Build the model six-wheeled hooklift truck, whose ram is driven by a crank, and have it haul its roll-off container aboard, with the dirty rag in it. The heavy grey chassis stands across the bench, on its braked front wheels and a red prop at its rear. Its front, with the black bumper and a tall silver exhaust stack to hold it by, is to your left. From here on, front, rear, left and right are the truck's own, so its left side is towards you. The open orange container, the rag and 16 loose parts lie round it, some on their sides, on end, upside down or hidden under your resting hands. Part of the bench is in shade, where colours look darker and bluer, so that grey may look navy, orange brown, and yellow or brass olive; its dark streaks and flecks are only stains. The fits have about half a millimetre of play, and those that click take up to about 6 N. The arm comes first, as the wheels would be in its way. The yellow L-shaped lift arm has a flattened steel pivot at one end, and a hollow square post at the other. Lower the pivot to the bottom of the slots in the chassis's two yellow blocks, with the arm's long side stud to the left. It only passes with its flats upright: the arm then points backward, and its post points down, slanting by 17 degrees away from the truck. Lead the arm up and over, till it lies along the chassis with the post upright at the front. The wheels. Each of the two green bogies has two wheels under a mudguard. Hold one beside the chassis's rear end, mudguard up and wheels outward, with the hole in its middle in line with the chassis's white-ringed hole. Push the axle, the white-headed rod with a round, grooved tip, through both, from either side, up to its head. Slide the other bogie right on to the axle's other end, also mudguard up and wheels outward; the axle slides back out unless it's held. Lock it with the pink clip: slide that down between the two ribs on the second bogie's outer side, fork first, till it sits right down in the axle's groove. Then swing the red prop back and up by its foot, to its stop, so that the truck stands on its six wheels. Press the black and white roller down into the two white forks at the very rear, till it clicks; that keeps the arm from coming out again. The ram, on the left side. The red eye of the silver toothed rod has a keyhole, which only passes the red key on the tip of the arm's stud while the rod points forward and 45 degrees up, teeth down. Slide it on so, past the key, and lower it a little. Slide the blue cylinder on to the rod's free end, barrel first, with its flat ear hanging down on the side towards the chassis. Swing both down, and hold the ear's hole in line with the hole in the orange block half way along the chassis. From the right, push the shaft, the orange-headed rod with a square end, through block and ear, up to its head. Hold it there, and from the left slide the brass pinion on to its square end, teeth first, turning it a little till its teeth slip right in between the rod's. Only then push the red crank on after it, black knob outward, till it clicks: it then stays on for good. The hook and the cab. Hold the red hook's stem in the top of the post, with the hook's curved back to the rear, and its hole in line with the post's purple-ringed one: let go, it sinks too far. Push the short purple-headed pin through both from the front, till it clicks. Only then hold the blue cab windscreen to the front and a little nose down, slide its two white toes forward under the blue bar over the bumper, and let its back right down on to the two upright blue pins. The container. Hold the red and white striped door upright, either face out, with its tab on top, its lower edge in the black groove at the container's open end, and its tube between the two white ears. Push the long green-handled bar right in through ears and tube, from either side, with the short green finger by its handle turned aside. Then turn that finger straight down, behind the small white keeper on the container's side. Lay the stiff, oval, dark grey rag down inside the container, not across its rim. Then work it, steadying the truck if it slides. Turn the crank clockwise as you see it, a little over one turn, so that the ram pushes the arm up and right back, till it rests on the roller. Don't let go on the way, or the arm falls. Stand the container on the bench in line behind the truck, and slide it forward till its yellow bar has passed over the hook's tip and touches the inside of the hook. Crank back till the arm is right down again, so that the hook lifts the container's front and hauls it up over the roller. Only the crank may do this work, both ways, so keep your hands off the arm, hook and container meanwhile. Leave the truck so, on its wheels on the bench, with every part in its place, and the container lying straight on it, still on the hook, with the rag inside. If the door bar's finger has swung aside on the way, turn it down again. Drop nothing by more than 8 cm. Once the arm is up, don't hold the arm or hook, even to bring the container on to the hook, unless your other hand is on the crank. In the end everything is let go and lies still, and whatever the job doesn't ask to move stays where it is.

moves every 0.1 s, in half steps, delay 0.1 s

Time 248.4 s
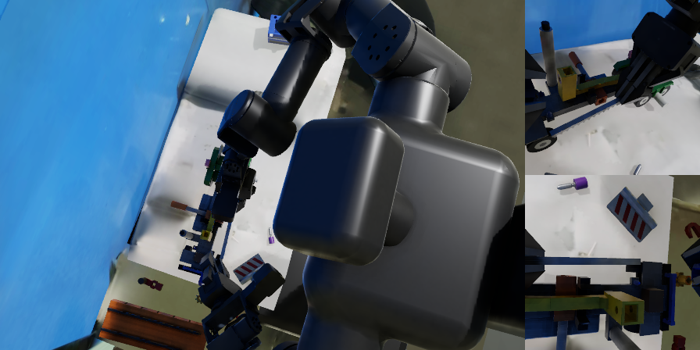C579 R483773284491591459403501523008e538702367 L473754254472571564559566453023e539694153

R502500499500500500493
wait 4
R499498498492504502493
R497496499483508506493
R497496499478510506493
R499496498478510506493
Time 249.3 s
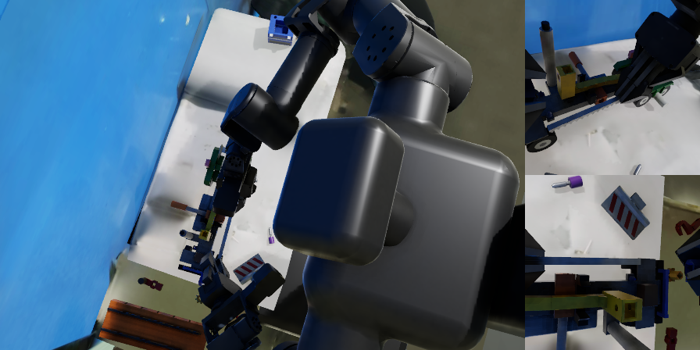C579 R483772284486586451404500527008e543701369 L473754254472571564559566453023e539694153

R500494500478506506493
R502496499478502506493
R502496499480500505493
R502496499480500505493
R503496501478500506493
